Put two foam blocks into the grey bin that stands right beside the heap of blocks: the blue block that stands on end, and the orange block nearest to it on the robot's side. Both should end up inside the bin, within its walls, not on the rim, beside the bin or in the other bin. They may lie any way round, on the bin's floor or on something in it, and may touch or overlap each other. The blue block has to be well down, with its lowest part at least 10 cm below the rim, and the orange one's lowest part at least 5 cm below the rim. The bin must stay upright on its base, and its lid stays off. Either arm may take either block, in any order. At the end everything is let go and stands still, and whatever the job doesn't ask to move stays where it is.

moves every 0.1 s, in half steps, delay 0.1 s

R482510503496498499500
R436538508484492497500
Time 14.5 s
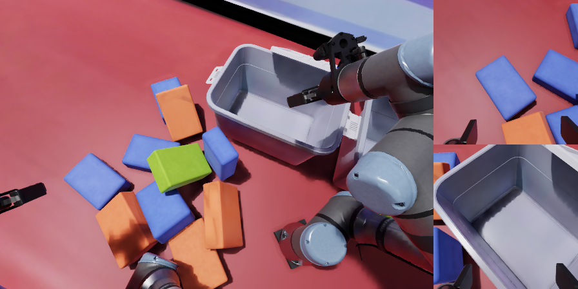C565 R559615339481587547593501535087 L391615274482587546593501536087

R370580510469486492500
R301626501454480485500
R325612499460482487500
R290644479452480480500
R274666452448478472500
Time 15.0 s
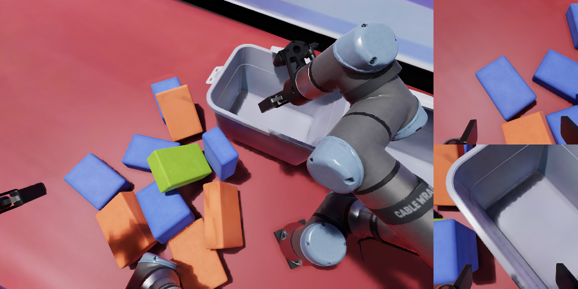C565 R537629340483594529590503542087 L391615274482587546593501536087

R317636456459482478500
R313650436456482473500
R330642427461484472500
R361622430468488475500
R402588446478492482500
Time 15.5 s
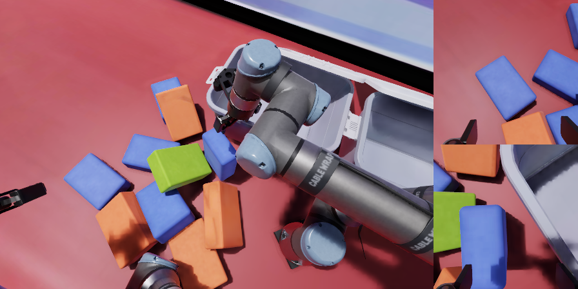C565 R509651332495600506586502550087 L391615274482587546593501536087

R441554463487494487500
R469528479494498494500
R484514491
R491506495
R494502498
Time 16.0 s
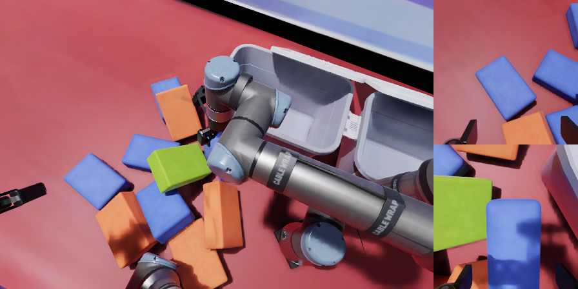C565 R502658328500600500585500552087 L391615274482587546593501536087

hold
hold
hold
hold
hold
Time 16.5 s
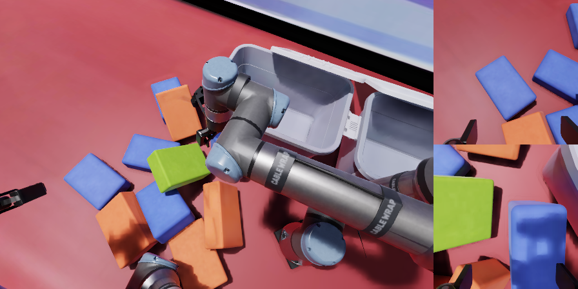C565 R501658328500600500585500552087 L391615274482587546593501536087

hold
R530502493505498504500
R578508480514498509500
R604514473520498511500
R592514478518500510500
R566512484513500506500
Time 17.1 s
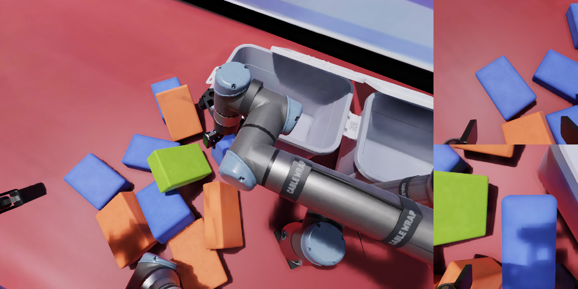C565 R509658325497600505585500553087 L391615274482587546593501536087

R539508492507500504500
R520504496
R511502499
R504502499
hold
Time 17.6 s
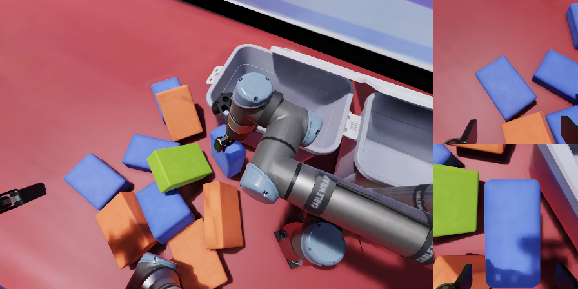C565 R514659324495600508585500553087 L391615274482587546593501536087

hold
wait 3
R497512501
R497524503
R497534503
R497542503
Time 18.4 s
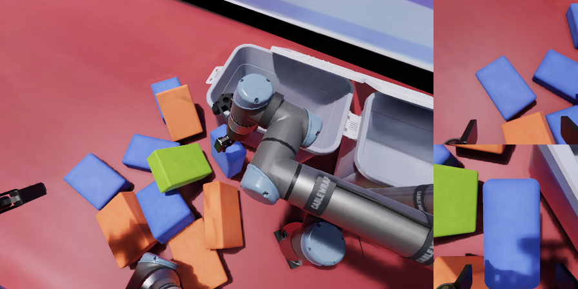C565 R514661325495599509585500553087 L391615274482587546593501536087

R497546503
R499548504
R499550504
R499550504
R498550506
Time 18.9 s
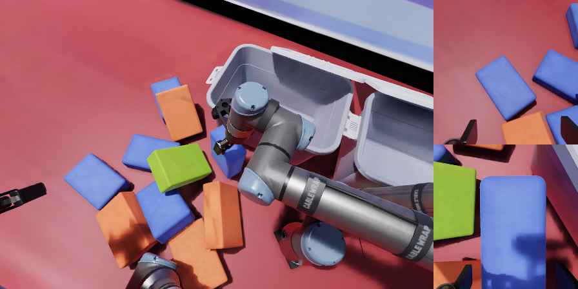C565 R514668325495599509585500553087 L391615274482587546593501536087

R498550506
R499550504
R499550504
R499542504
R499528502500500500495
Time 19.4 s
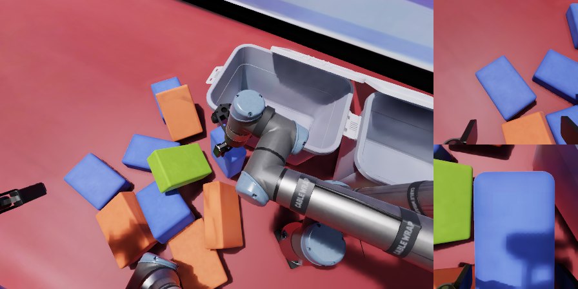C565 R513675326495599509585500553087 L391615274482587546593501536087

R499518502500500500495
R500508500500500500468
R500502500500500500468
R500498500500500500465
R500496500500500500466
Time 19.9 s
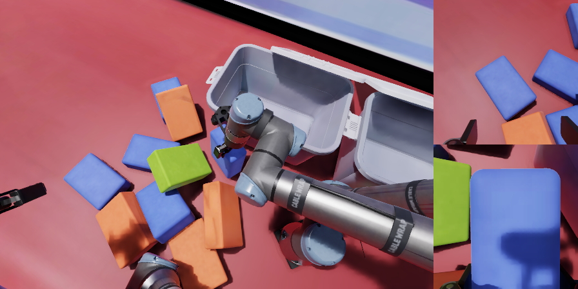C565 R513677326494599509585500553069 L391615274482587546593501536087

R491462476500500500476
R480430453500500500476
R479432455500500500476
R483444463
R491466478
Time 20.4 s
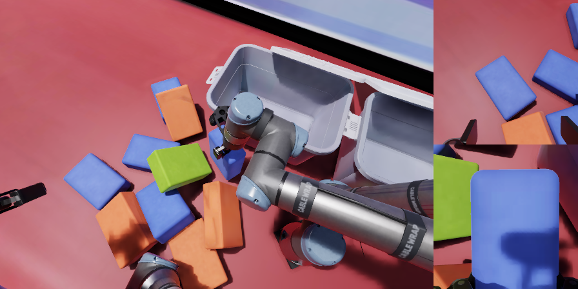C565 R511671322495599509585500553069 L391615274482587546593501536087

R496480488
R497488495
R499492497
R498496499
hold
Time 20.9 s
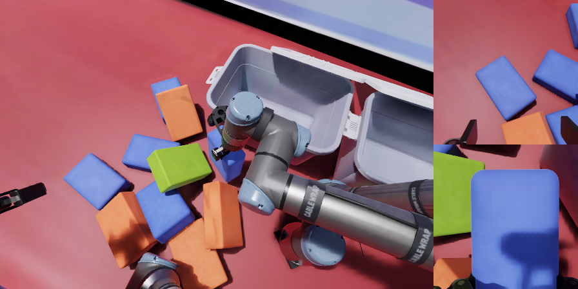C565 R511668320495599509585500553069 L391615274482587546593501536087

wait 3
R500476500
R500450500
R502404501500492500490
R502364501500484500490
R502336501500476500490
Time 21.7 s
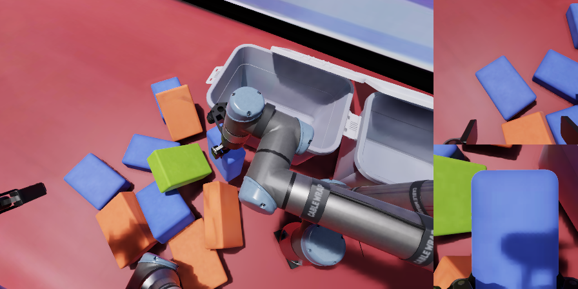C565 R510661320494599509584500554069 L391615274482587546593501536087

R504320501500472500490
R504358499500478500490
R506354500500476500490
R509350503500476500490
R515336507500472500490
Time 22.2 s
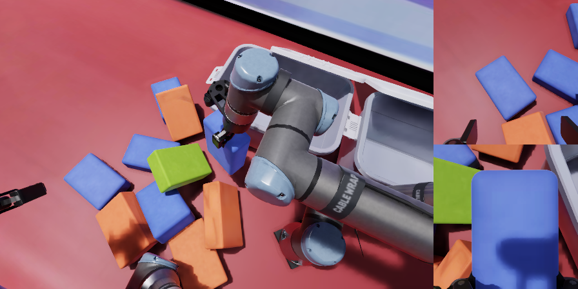C565 R511637321493599508577500564069 L391615274482587546593501536087

R520322511500470500490
R533320521500470500490
R530362518500476500490
R540364526500476500490
R555370537500476500490
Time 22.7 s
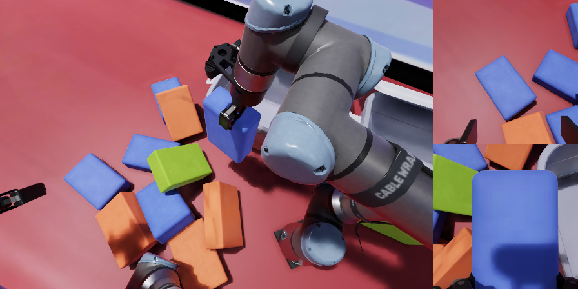C565 R514612323492599507567500575069 L391615274482587546593501536087

R572364549500472500490
R590364564500470500490
R604368573500470500490
R584402559500476500490
R590408564500476500490
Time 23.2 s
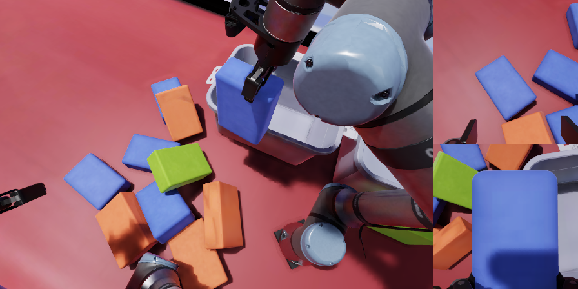C565 R526592332491599507555500583069 L391615274482587546593501536087

R597410568500476500490
R578432556500480500490
R556452540500486500490
R533474521500492500490
R516488509
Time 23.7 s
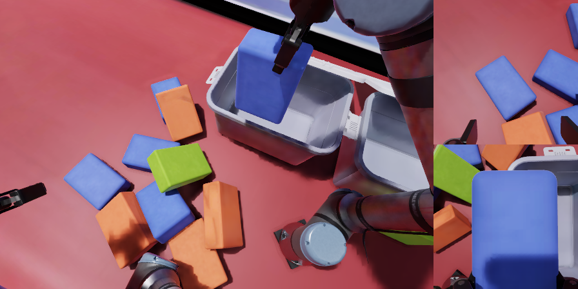C565 R537582340490599506547499588069 L391615274482587546593501536087

R507494504
R504498501
hold
hold
hold
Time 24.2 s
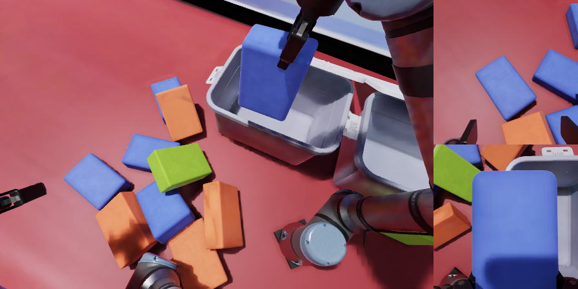C565 R538581340490599506546499589069 L391615274482587546593501536087

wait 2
R500510506
R504532525
R514566553
R529610583
R550656609499500502490
R576702626
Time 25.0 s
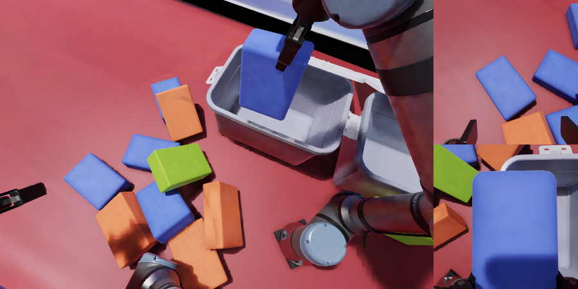C565 R540590347490599506546499589069 L391615274482587546593501536087

R568668601
R594696599499500504490
R618722590
R600682567
R627708557501500503490
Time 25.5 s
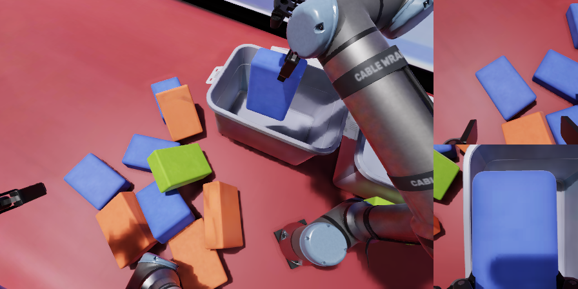C565 R553620363489599505546501589069 L391615274482587546593501536087

R645724538503500503490
R618680525
R635696507
R637694489503500503490
R637692474
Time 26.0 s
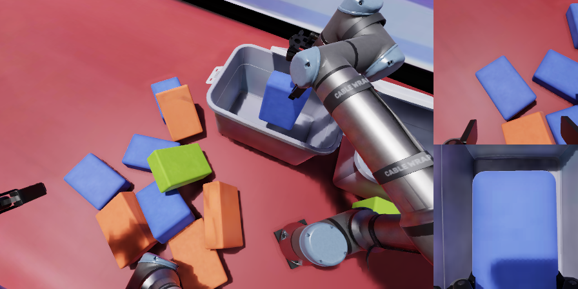C565 R572649368487599506546500589069 L391615274482587546593501536087

R625674466
R598634465
R566590473
R539552484
R520528490
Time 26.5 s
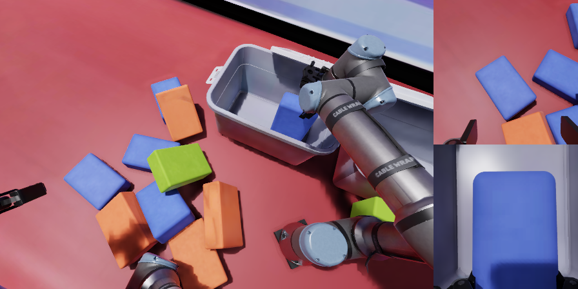C565 R587669364486599507546500589069 L391615274482587546593501536087

R510514495
R505506497
hold
hold
hold
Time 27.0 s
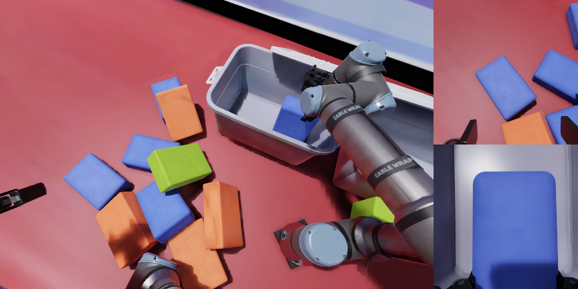C565 R589672363486599507546500589069 L391615274482587546593501536087

hold
R499498502500500500519
R499498502500500500519
R499496502500500500519
R499494502500500500519
R499470502500500500512
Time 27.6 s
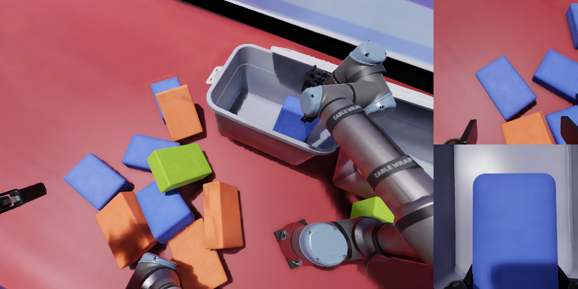C565 R589672363486599507546500589088 L391615274482587546593501536087

R500448500
R500408500
R501372498
R506348496
R513334492
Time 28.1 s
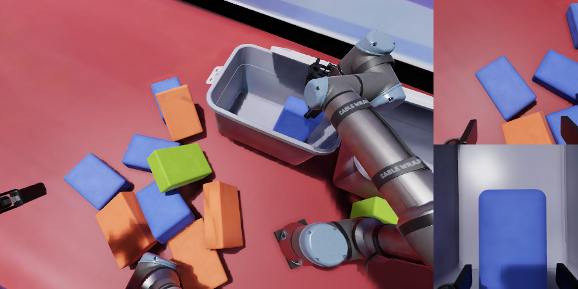C565 R589660363486599507546500589088 L391615274482587546593501536087

R529330482
R544330475
R564340465
R580350455
R598364446
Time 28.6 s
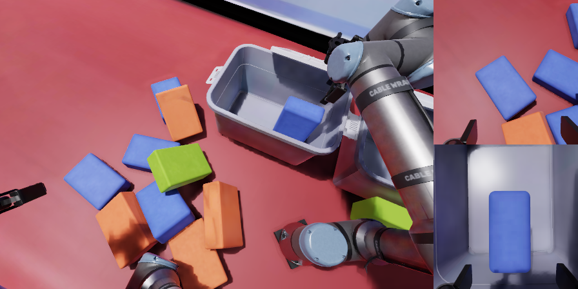C565 R595636360486599507546500589088 L391615274482587546593501536087

R611374440
R588406451
R560436465
R535464478
R516480489
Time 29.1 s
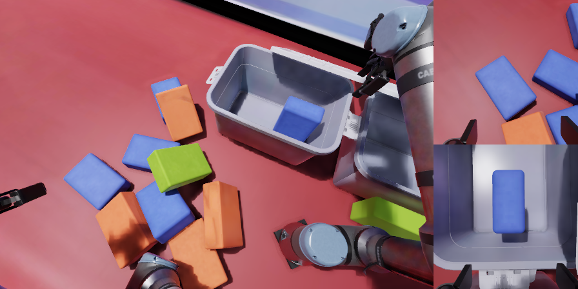C565 R608621354486599507546500589088 L391615274482587546593501536087

R506490494
R503494497
R501496498
hold
hold
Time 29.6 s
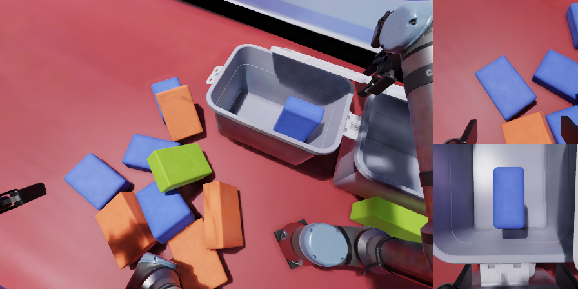C565 R609620353486599507546500589088 L391615274482587546593501536087

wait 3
L505504504
L522518516499504496500
L549538531499508489500
L585564549497512482500
L622592564496516475500
L662616571493522470500
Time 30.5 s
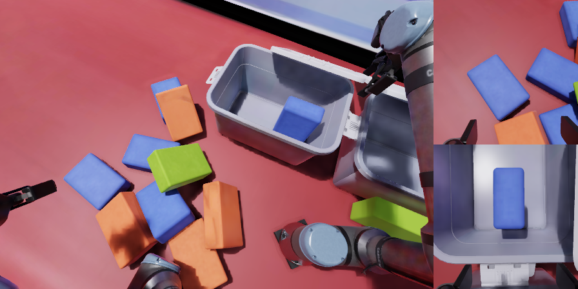C565 R609620353486599507546500589088 L398620278488588546595496532087

L701638569488524466500
L666612551490520473500
L692622539486522472500
L716634521482524471500
L676608510484520478500
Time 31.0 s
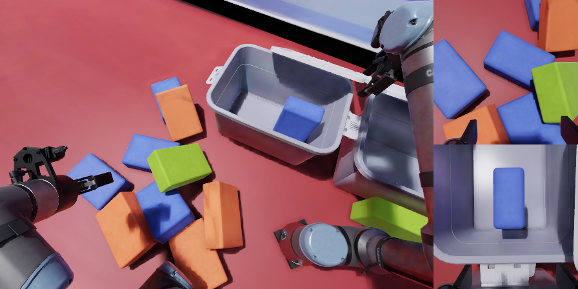C565 R609620353486599507546500589088 L424638287507591542596483522087

L705624492480522477500
L724634467476524477500
L680608467478518482500
L696620443476520484500
L699624421473520485500
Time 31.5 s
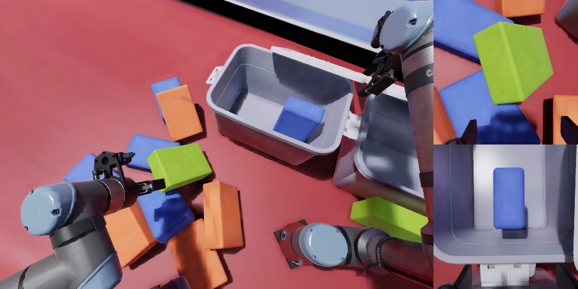C565 R609620353486599507546500589088 L452654285521593531596474514087

L707630398470522488500
L660602412476518490500
L646598403477518494500
L625586403478516495500
L609578406480514497500
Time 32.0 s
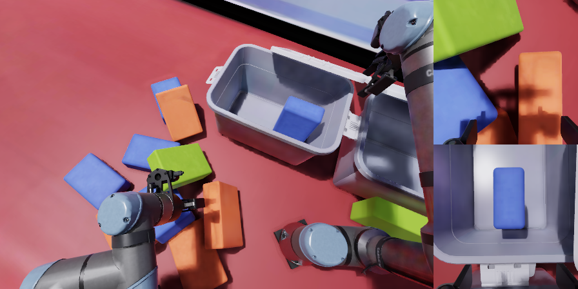C565 R609620353486599507546500589088 L481672271529594515595469508087

L585562421484510499500
L556542445490508499500
L532526466494504500500
L516514482
L507506492
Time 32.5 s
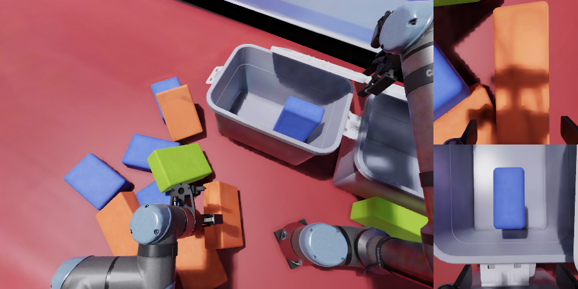C565 R609620353486599507546500589088 L491680262530595508595469505087

L504504495
hold
hold
hold
hold
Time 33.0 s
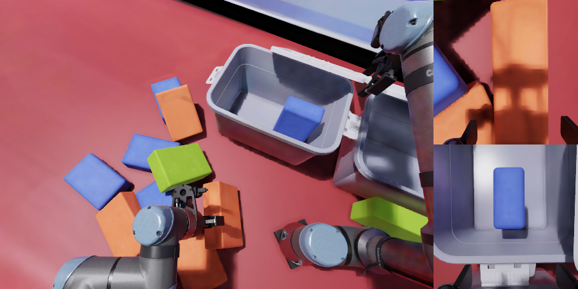C565 R609620353486599507546500589088 L492680261530595507595469505087

hold
L504506501501500492500
L508514501499500483500
L512520502500500475500
L515524501500500468500
L516530501500500475500
L518534502502500482500
L520538503501500490500
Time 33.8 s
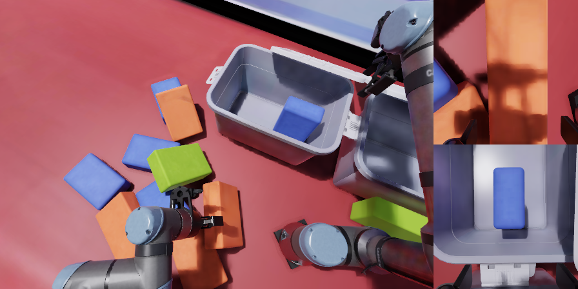C565 R609620353486599507546500589088 L494684261542590507590457506087

L520542504
L522542505
L522544503
L522544503
L522544503
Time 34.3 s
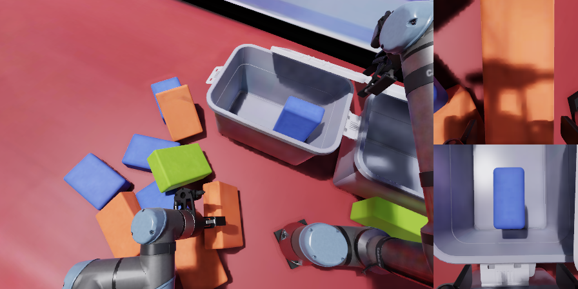C565 R609620353486599507546500589088 L497690262544590507589456505087

L520538503
L516530503
L516518501
L518508502
L518500502
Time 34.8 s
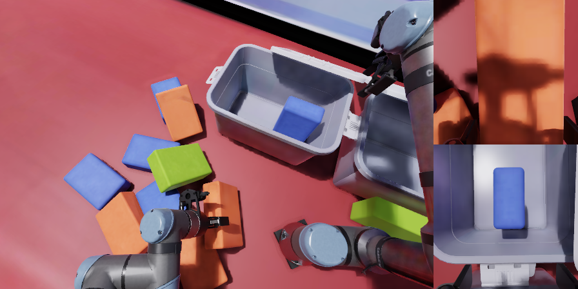C565 R609620353486599507546500589088 L500695262544589507589455505087

L520494503
L524488504
L528482505
L528494505
L526506504
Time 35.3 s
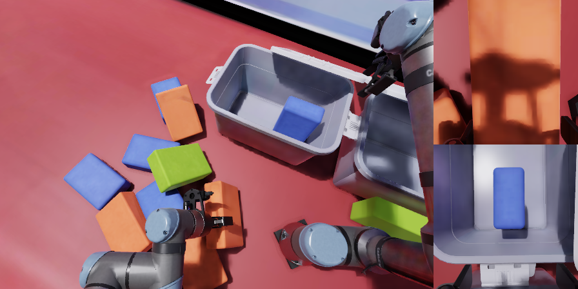C565 R609620353486599507546500589088 L503694262544589507589456506087

L522518505
L518522504
L512520502500500500495
L508514501500500500495
L506508502500500500468
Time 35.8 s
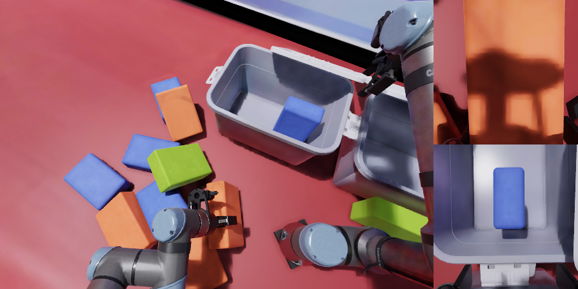C565 R609620353486599507546500589088 L506697263544589507589456505087

L504502501500500500468
L502498501500500500463
L500494500500500500466
L500462500500500500471
L500428500500500500476
